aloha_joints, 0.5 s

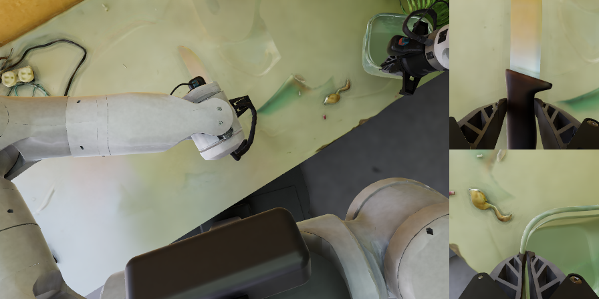R joints -157 -24 144 -108 9 22 62, 269 -460 79, 23 16 -96, 85 -52 12, 2. L joints 6 -75 18 -115 -157 -25 70, 286 -70 72, 25 -14 -96, 13 -98 18, 29. Camera 105 -20 812, 15 -5 -99, -33 -95 0
[0.102, -1.307, 0.316, -2.002, -2.745, -0.435, 1.224, 0.35, -2.736, -0.416, 2.509, -1.882, 0.151, 0.383, 1.079, 0.03]

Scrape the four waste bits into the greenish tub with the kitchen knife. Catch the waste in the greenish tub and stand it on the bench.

[0.099, -1.283, 0.328, -2.018, -2.713, -0.267, 1.125, 0.00, -2.736, -0.416, 2.509, -1.882, 0.151, 0.383, 1.079, 0.00]
